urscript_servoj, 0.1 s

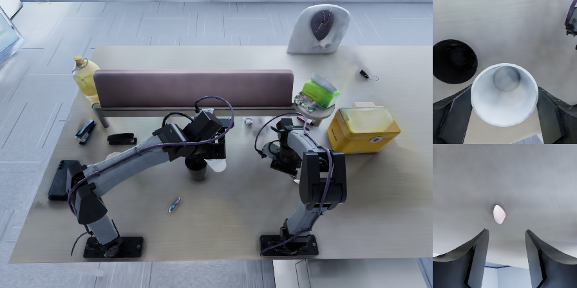R joints 0 98 62 -54 11 -61, 273 -372 59, 0 -20 -98, 88 -47 10, 46. L joints -56 99 97 -50 -16 -45, 265 -42 224, 55 -33 -77, -18 -94 27, 76. Camera -177 -48 954, 55 -1 -84, -1 -100 0
servoj([0.0037, 1.7019, 1.0837, -0.9467, 0.1980, -1.0657]) # right
rq_move(120) # right
servoj([-0.9767, 1.7338, 1.6906, -0.8749, -0.2819, -0.7864]) # left
rq_move(33) # left

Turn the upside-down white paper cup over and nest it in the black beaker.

servoj([0.0179, 1.7536, 1.1061, -1.0349, 0.2544, -1.1391]) # right
servoj([-0.9760, 1.7283, 1.6895, -0.8672, -0.2809, -0.7895]) # left
rq_move(152) # left
